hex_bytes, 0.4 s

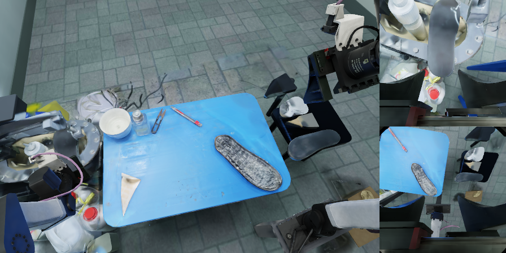R 319 382 297, -18 89 42, 94 3 34, 87. L -461 759 203, -44 55 71, 86 1 52, 86. Camera 860, 0 88 47, 100 0 0

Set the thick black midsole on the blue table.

80080080080080080000080D8098058017FC807013
